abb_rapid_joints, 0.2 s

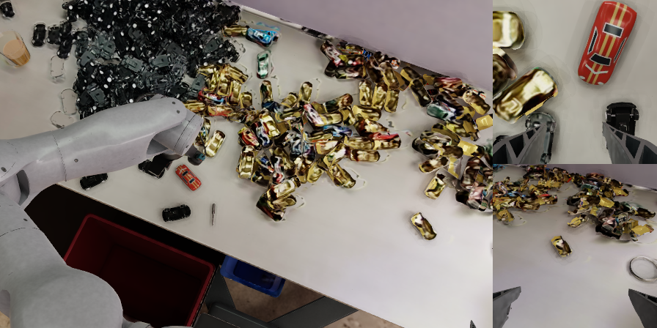R joints 6 49 -34 -119 51 6 35, 252 -397 192, 75 32 -58, 39 -92 -1, 78. L joints 34 -28 -7 -101 20 36 -70, 368 308 56, 9 18 -98, -99 13 -6, 41. Camera 94 12 1099, 28 12 -95, 38 -93 0
T_ROB_R: MoveAbsJ [6.0,48.8,-33.5,-119.1,50.6,6.2,34.6], vmax, fine, tool0;
T_ROB_R: g_MoveTo 78.4;
T_ROB_L: MoveAbsJ [34.4,-27.8,-7.1,-101.0,20.0,35.5,-69.7], vmax, fine, tool0;
T_ROB_L: g_MoveTo 40.9;

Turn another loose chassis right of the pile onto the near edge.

T_ROB_L: MoveAbsJ [32.9,-30.0,-5.6,-99.2,22.4,34.4,-71.7], vmax, fine, tool0;
T_ROB_L: g_MoveTo 41.4;
